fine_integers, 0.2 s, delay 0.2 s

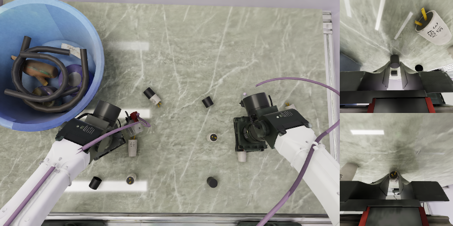R 266 -223 15, -12 0 -99, 2 -100 0, 26. L 270 233 26, -4 7 -100, -86 -51 -1, 30. Camera 307 29 701, 10 -3 -99, 2 -100 3
26641,-22257,1451,31353,368,-1904,2630,26955,23276,2609,-26922,15278,1021,2998

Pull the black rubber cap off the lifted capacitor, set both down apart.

26636,-22271,1712,31353,368,-1905,5618,26353,23682,2923,-26915,15201,1466,4766
